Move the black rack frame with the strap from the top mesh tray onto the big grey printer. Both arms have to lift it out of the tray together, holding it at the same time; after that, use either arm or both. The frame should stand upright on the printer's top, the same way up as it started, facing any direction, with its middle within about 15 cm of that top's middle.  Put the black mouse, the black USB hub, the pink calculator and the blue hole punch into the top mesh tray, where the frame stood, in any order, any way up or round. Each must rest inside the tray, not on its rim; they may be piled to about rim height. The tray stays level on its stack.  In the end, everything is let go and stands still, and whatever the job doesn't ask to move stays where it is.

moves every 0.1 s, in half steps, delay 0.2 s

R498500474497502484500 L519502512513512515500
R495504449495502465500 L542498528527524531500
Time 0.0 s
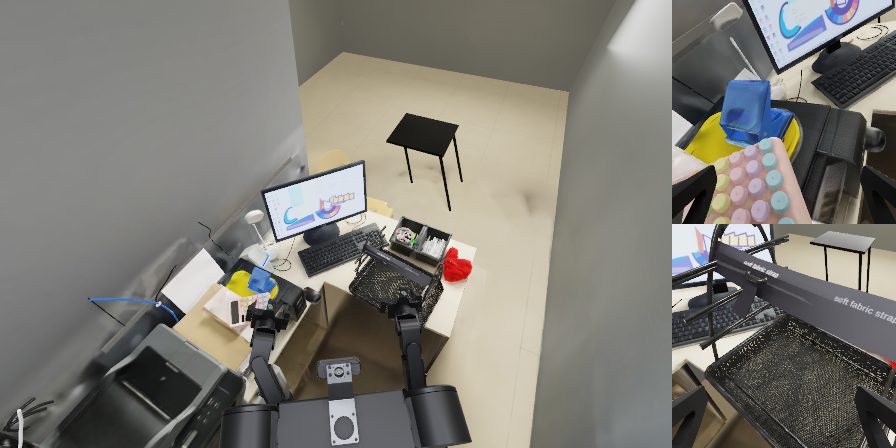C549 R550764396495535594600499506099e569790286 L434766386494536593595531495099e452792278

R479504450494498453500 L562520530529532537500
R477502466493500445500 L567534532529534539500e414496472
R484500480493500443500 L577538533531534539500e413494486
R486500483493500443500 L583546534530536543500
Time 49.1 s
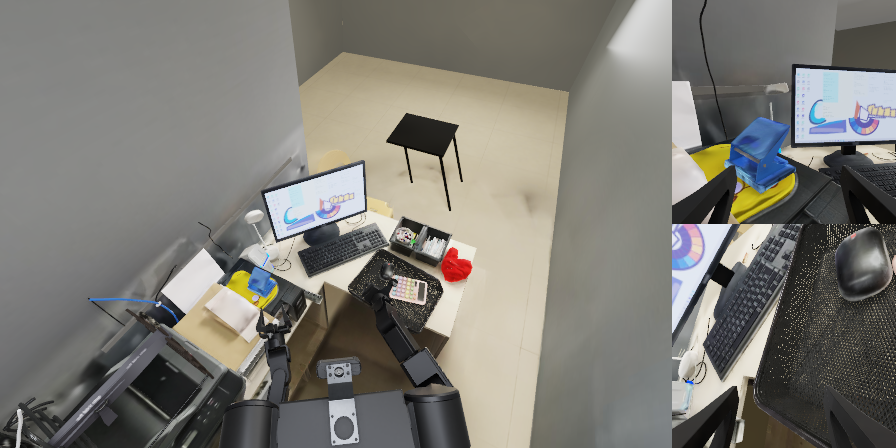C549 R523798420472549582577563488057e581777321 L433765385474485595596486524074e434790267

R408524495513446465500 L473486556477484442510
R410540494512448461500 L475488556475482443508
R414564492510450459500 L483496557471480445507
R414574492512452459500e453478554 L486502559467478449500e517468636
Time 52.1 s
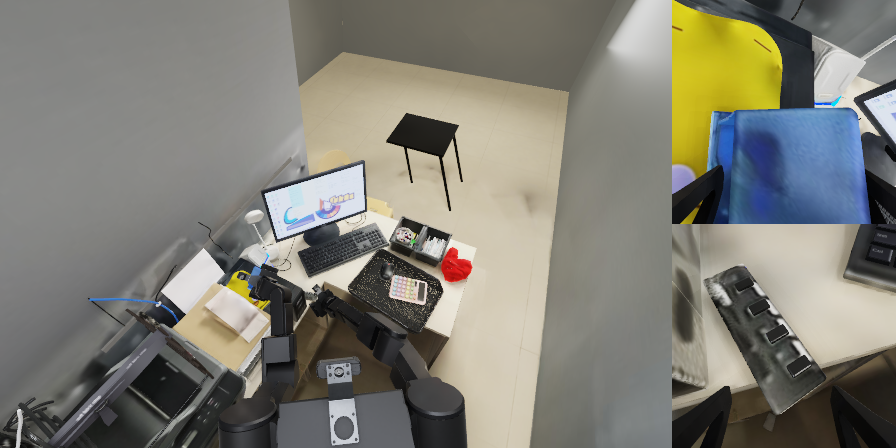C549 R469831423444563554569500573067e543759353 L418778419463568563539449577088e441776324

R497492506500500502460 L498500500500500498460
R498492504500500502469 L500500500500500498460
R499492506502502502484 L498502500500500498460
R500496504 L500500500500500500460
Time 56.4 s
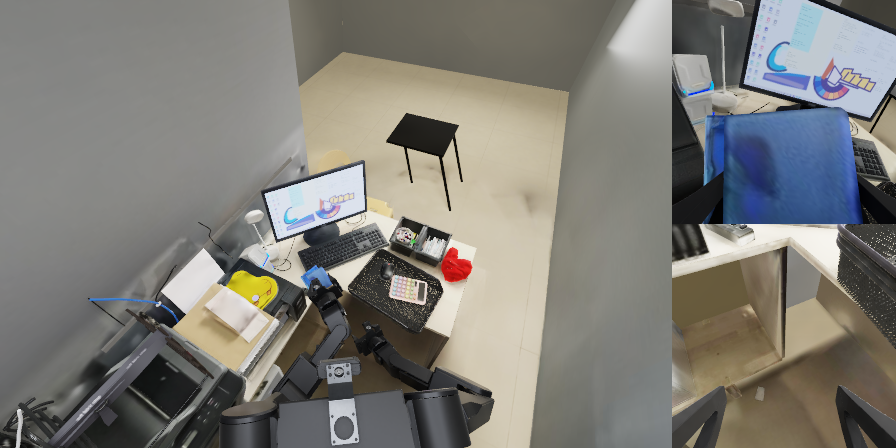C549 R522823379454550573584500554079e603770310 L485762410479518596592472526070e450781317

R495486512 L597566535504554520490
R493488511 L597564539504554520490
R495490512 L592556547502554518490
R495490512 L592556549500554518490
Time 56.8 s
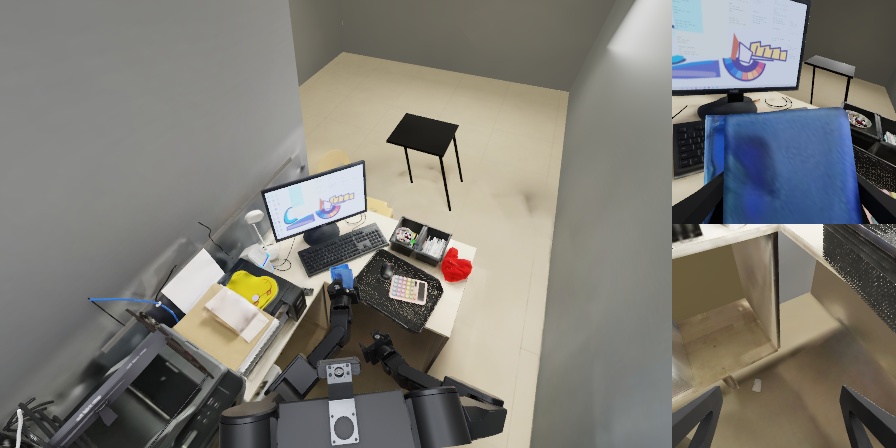C549 R525824375455552573585500553079e607768305 L506771415516513598597482487070e445780319

R497494508 L588566550494552520490
R498498504 L586578550486552519490
L560586548470540517490
L547588538454530516490
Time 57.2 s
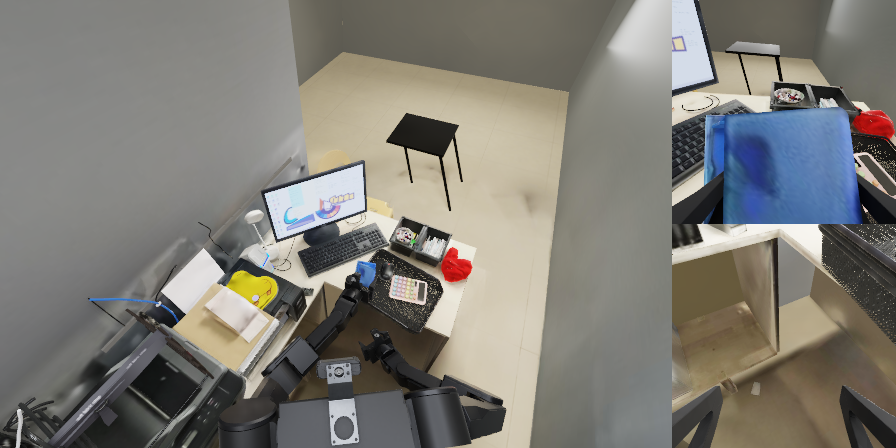C549 R524823376455551573585499553079e607768306 L530781423559517579580493441070e445769334

L518580522447512511490
L491578515441494509490
L484576504452492502490
L489572505466494501490e533474517
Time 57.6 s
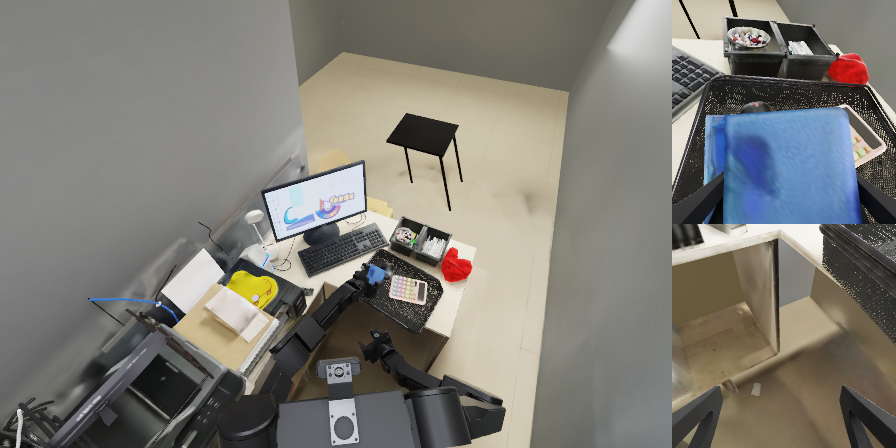C549 R524823377454550573585499553079e607768306 L535797427566548557573476436070e451758345

L496560504478494502490
L500552500489498505490
L509532495494500499490
L509518495
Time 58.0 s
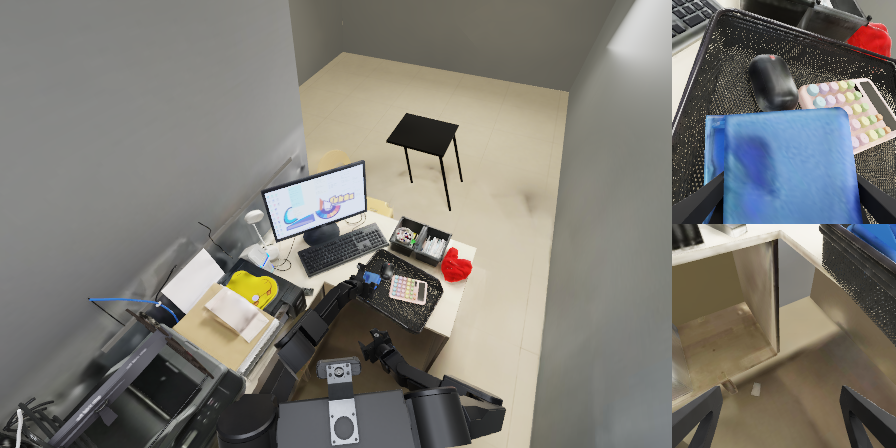C549 R524823377454550573585499553079e607768306 L532808429565556552575467443070e455755347

L508504497498498500514
L510500497498498500513
L513498495498500498512
L513498493
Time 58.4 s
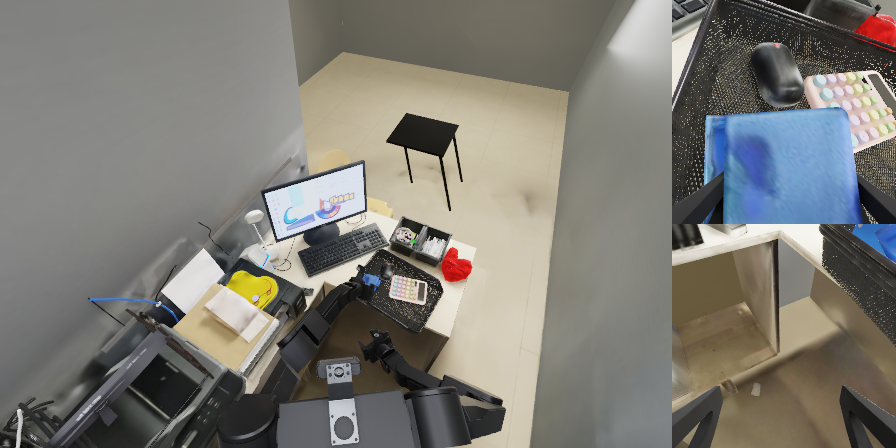C549 R524823377454550573585499553079e607768306 L532811429563558551576467444079e456754347

L509502495
L500504498
L500506498
L498506498
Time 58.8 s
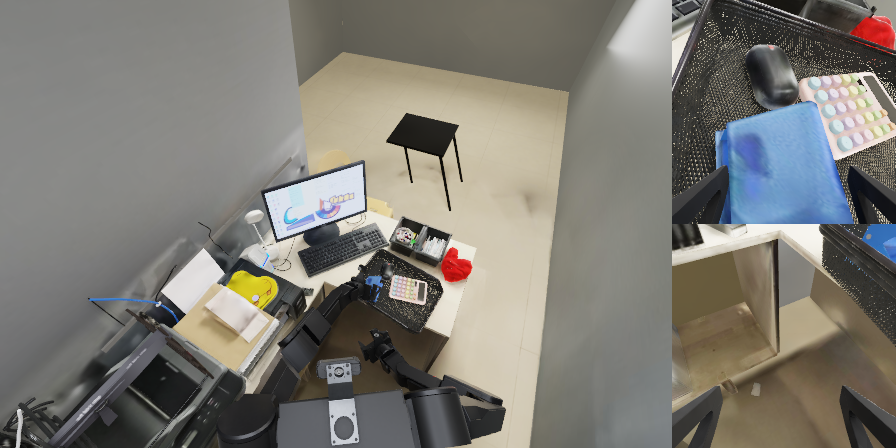C549 R524823377454550573585499553079e607768306 L533810428564557551575466443081e456755347

L498506498
L487490489
L477474484
L470442477504502496500
L450440475
L458424480
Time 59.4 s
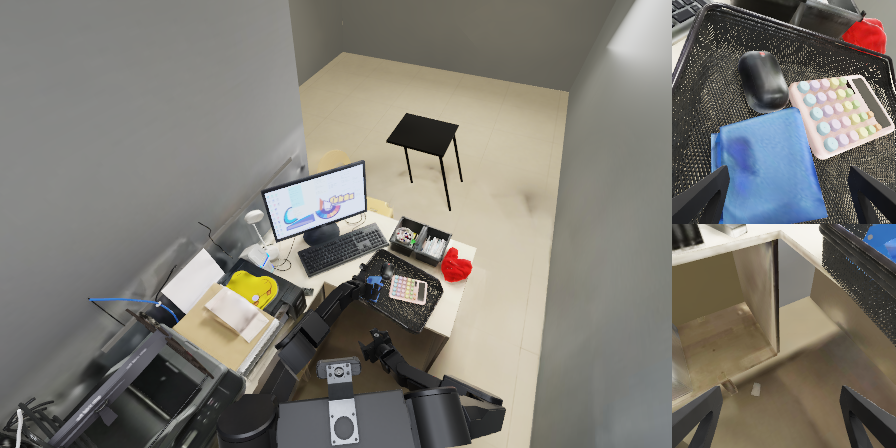C549 R524823377454550573585499553079e607768306 L532804425564559550575467443081e452757345

L471412483505502494500
L487440491505502494500
L494474495504500496500
L486508499
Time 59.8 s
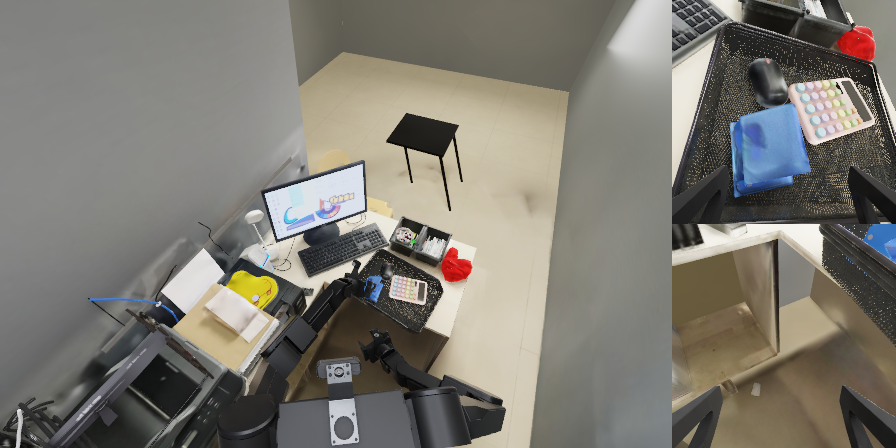C549 R524823377454550573585499553079e607768306 L528789422566556550574466441081e442761342

L484514499
L486512501
L486512501
L486510501
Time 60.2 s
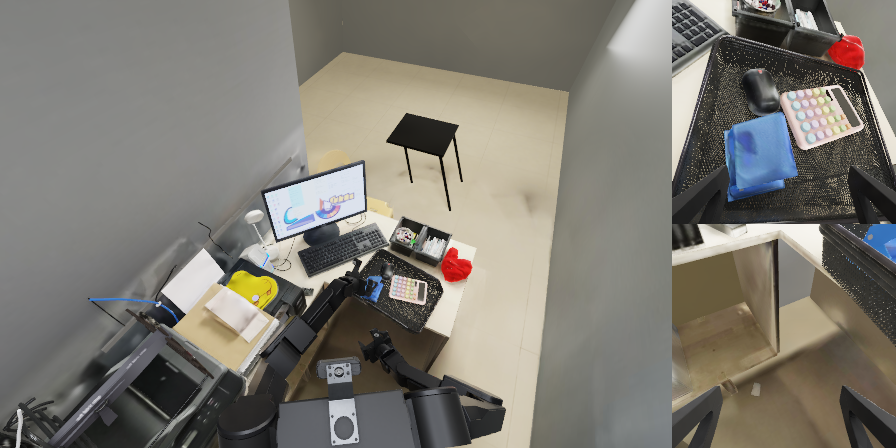C549 R524823377454550573585499553079e607768306 L528789422565556551574466442081e442761342

L488508501
L494502501
hold
hold
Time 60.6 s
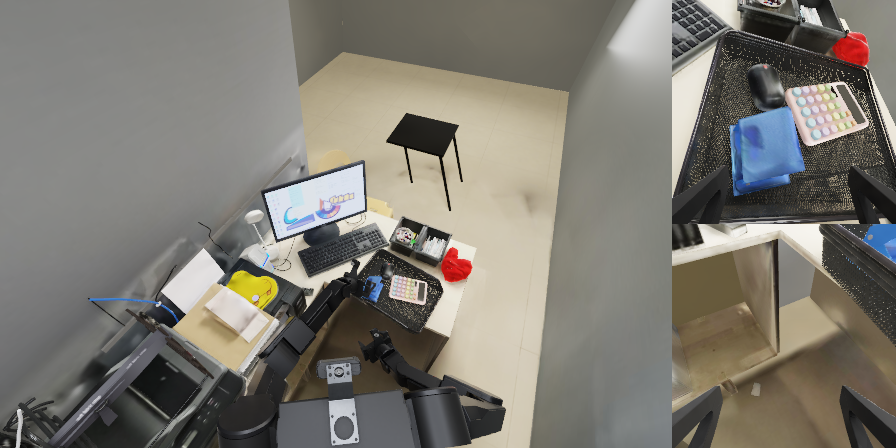C549 R524823377454550573585499553079e607768306 L526791422565557551575466443081e440761341

hold
L459506512510502517500
L417514524521504536500
L380538537525500555500
L375544549526498563500
L393542544516494564500
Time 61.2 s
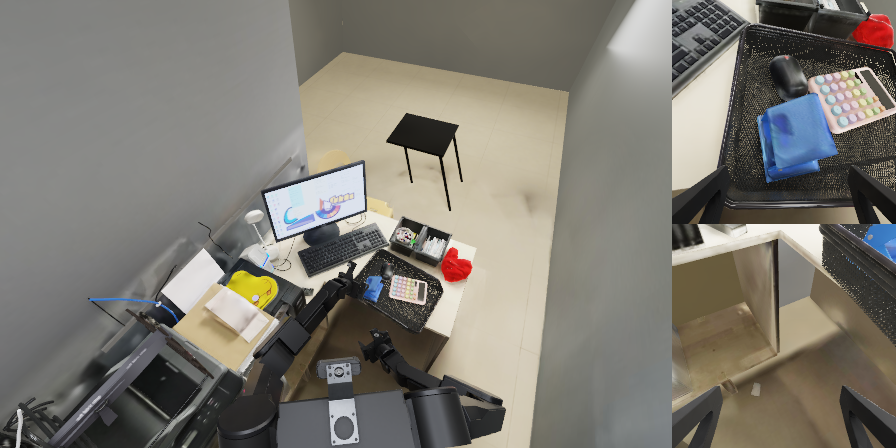C549 R524823377454550573585499553079e607768306 L511797425551564557580490440081e435759342

L390550542510484565500e498476518
L392548536506480565500e512482517
L395550532500474562500
L399540533500476562500
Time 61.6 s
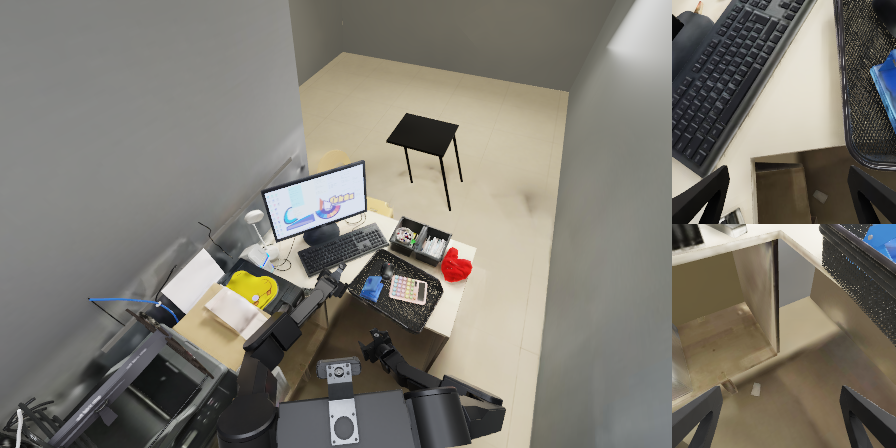C549 R524823377454550573585499553079e607768306 L487805433512573567579533449081e431754345

L405532531498476562500
L414524522492478562500
L418518514486480559500
L433506508492486543500
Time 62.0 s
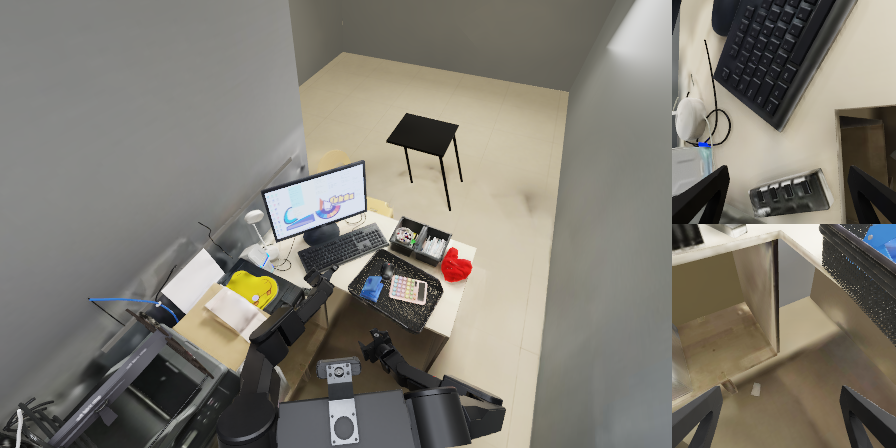C549 R524823377454550573585499553079e607768306 L466813438468570563565565461081e438750349

L442502503495490530500
L460502496496494520500
L468500497497496514500
L486494503499500508500
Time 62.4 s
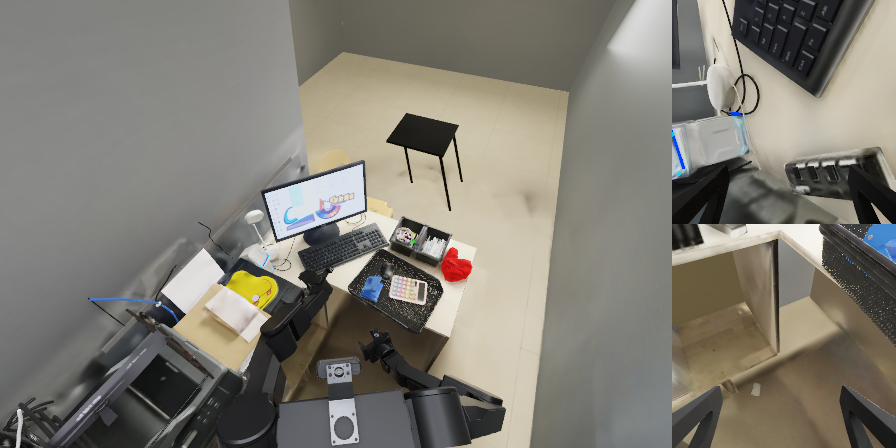C549 R524823377454550573585499553079e607768306 L456815438448564556552576462081e444747352

L495492506
L497492506
L497492506
L497492506
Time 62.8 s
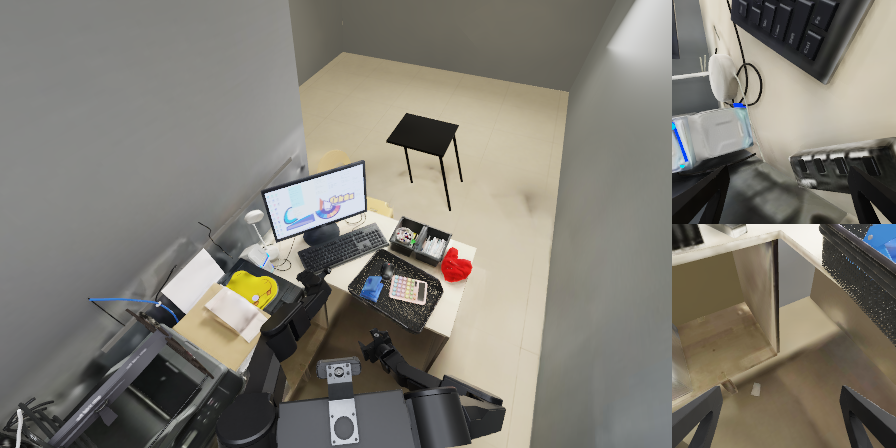C549 R524823377454550573585499553079e607768306 L455815437447564556551577461081e444746352

L497492506
L497494506
L500496504
hold
hold
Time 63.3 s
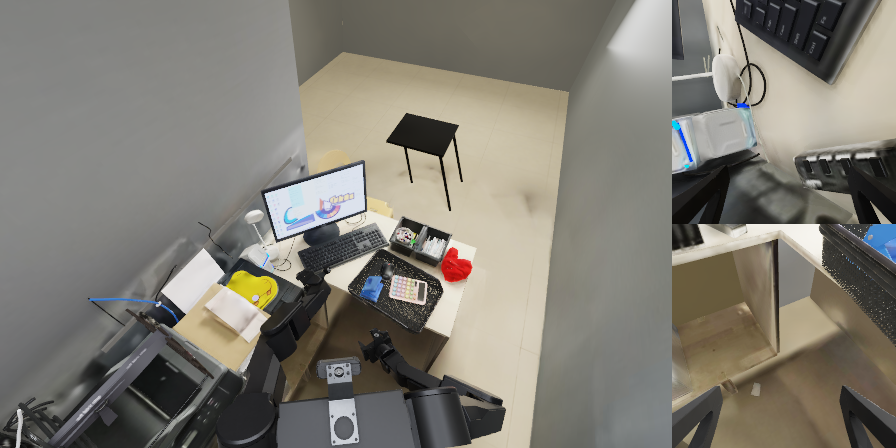C549 R524823377454550573585499553079e607768306 L454814438446563556550578462081e444746353

hold
L493512493
L485524489
L491534487
L487536487
L490538483
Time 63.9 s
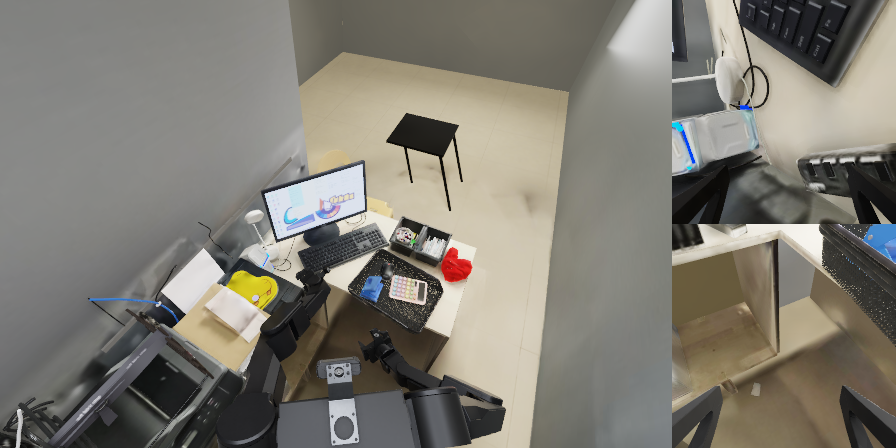C549 R524823377454550573585499553079e607768306 L453814439447562558550578462081e445746353

L503532486
L513522491
L509522489
L507518489
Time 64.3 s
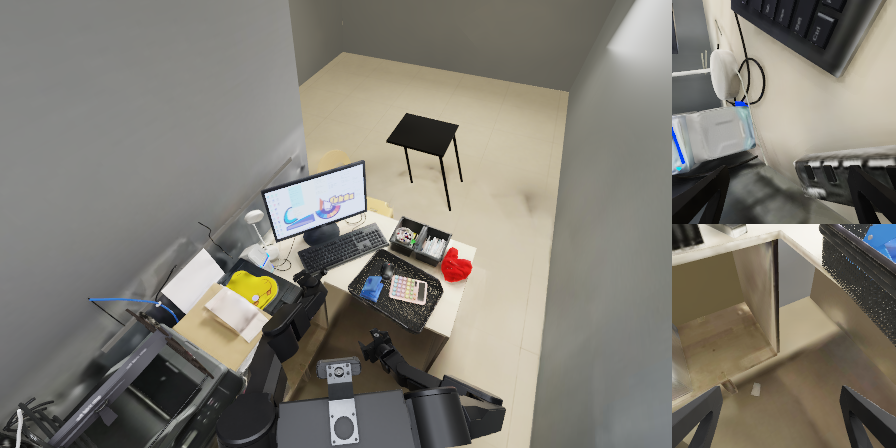C549 R524823377454550573585499553079e607768306 L451818438445561557549579462081e446747352

L505518488
L511518487
L518516484
L522518482
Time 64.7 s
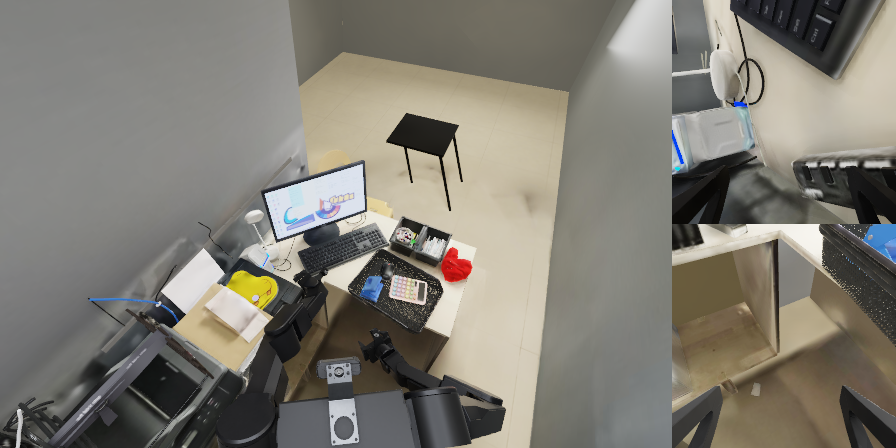C549 R524823377454550573585499553079e607768306 L451818438445561557549579463081e448747352

L528518482
L532518481
L538518479496504496500
L542518480496504496500
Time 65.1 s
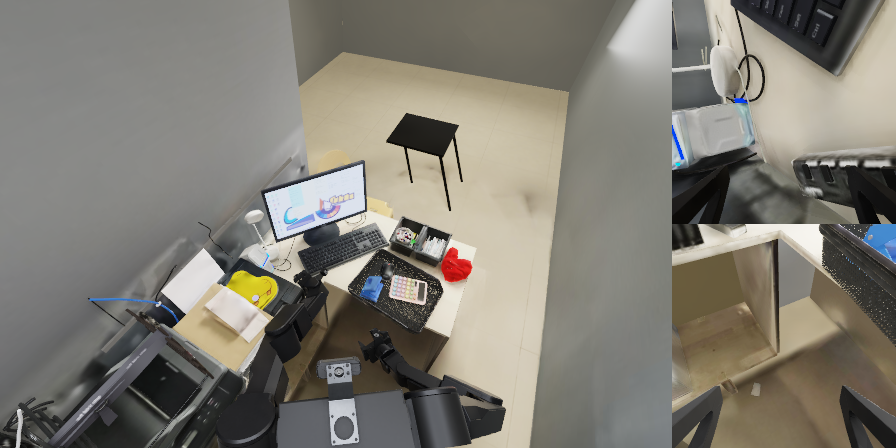C549 R524823377454550573585499553079e607768306 L451818437443560556549579464081e448747352

L540518482496504496500
L536518481
L540518482496504496500
L542518480498504496500
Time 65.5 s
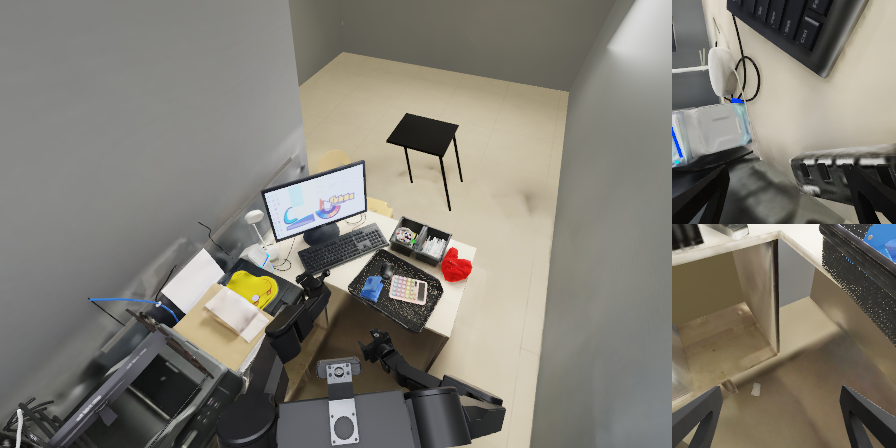C549 R524823377454550573585499553079e607768306 L453818436444561556549579464081e448748352

L542518480
L542518480496504496500
L542518480496504496500
L536518483496504496500
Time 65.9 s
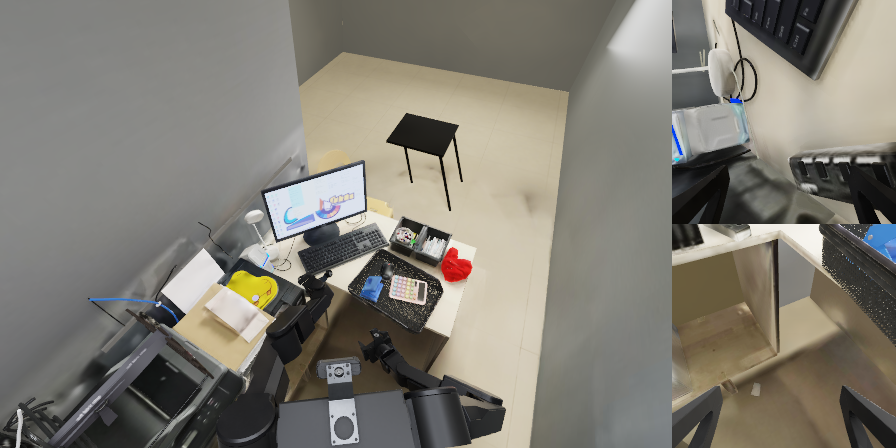C549 R524823377454550573585499553079e607768306 L456818435444561556550579464081e449748351

L530518485496504498500
L525518486
L521518486
L519518486
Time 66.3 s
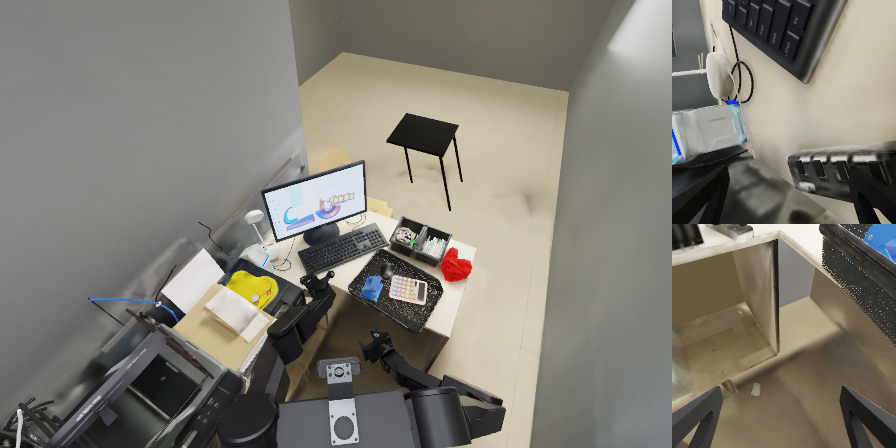C549 R524823377454550573585499553079e607768306 L459818435444561557549579464081e450749351

L513518485
L513516487
L511516487
L511516487
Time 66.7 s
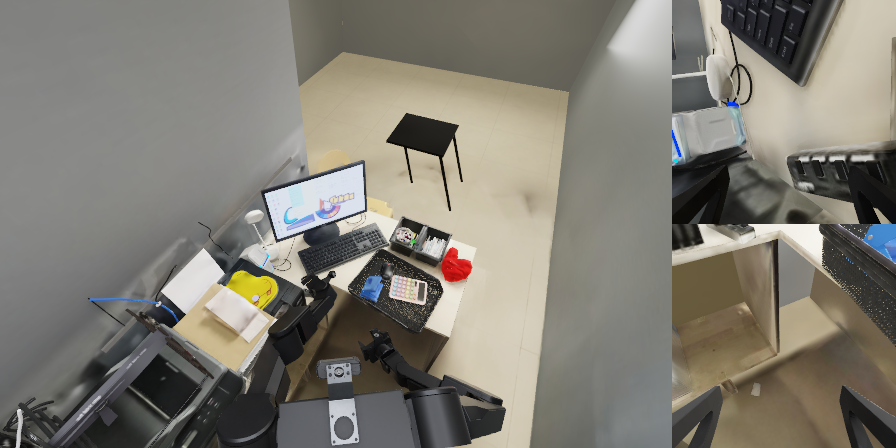C549 R524823377454550573585499553079e607768306 L459818435445561557549579464081e450749351

L513514487
L515514485
L515512485
L515510485
L511508489
L505504492
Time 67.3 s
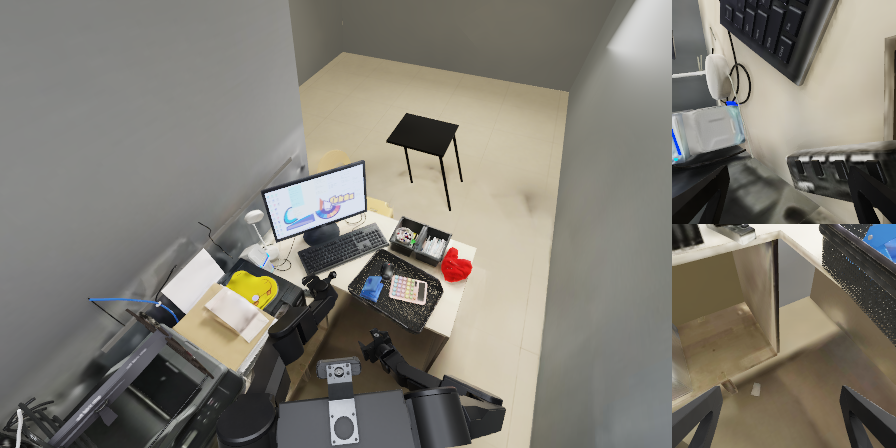C549 R524823377454550573585499553079e607768306 L461818434445561557549579463081e450749351

L499498494
L500492496
L494472499
L486454505
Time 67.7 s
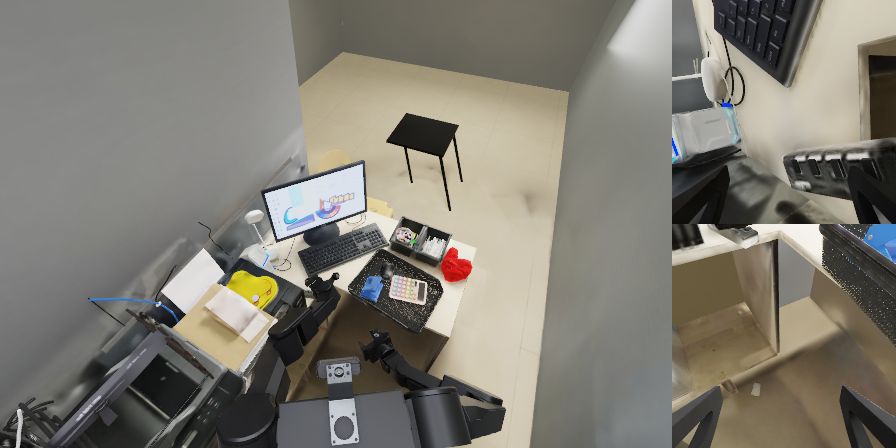C549 R524823377454550573585499553079e607768306 L464818432446563556550578461081e449750351

L488418521514506505500
L495390532525512512500
L496370542529516515500
L488364547529516515500
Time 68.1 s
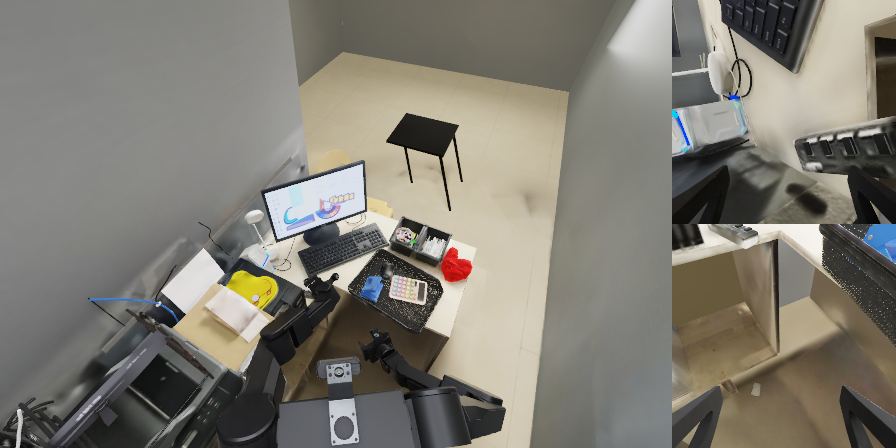C549 R524823377454550573585499553079e606769306 L462810431444558559544582463081e441748351

R469498527500496504500 L471372548529514515500
R441496555501492506500 L458380546527512517500
R414492584501492508500 L448382545525510516500
R410500584496490504500 L445378549525510516500e445458505
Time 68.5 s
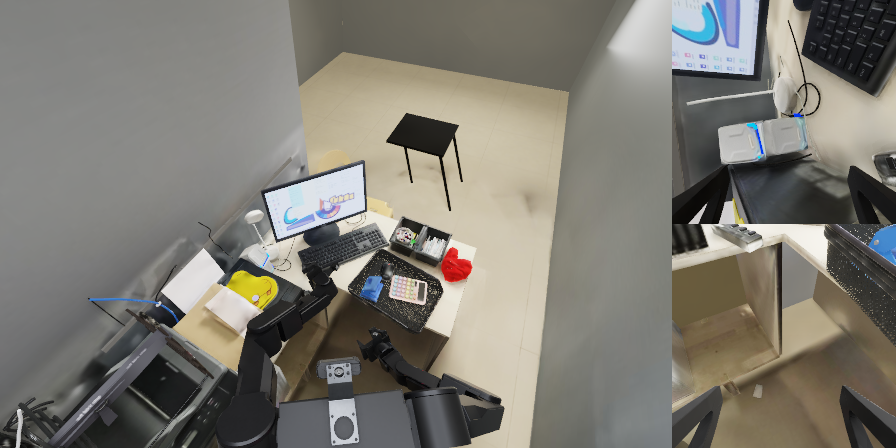C549 R521821380452549573584500555079e604769309 L460790438445542572533590472081e433742353

R412508582494488497500 L443378549527510517500e448460501
R416508585494488495500 L442386545525506508500
R416508585493488493500e410498578 L459416532517504508500
R416510585491488489500e404490577 L476452516508500503500
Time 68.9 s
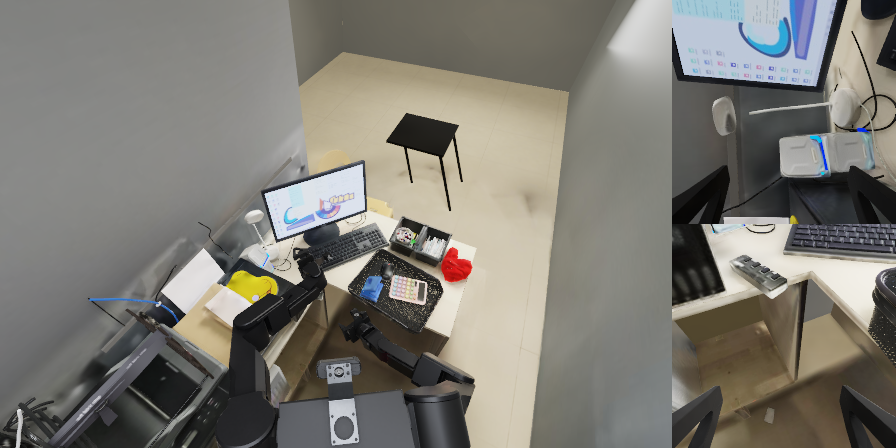C549 R499818399443548567577504563079e587771326 L451770447448522583518597486081e424735354

R422508585491492487500 L495478506
R431502590493492485500 L498482504
R447506573493492485500 L497482506
R457516554492494483500 L499482506
